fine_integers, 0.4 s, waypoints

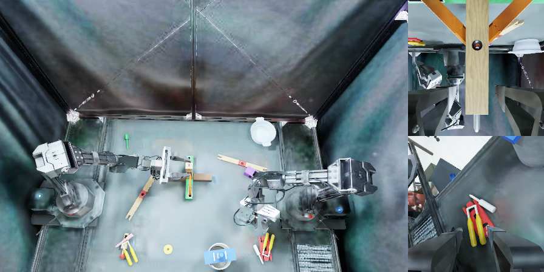R -107 -271 115, -69 -12 -72, 45 70 -55, 25. L 122 13 148, 0 -96 -29, 100 0 -1, 50. Camera -253 -18 1228, 43 -3 -90, 1 -100 3
-10746,-27064,11456,-8722,-22718,5076,2507,12165,1320,14849,14240,14241,-10619,4964

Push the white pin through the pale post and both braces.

-12940,-26120,9593,-4323,-23355,5528,2626,12165,1271,14803,14256,14195,-10577,5026
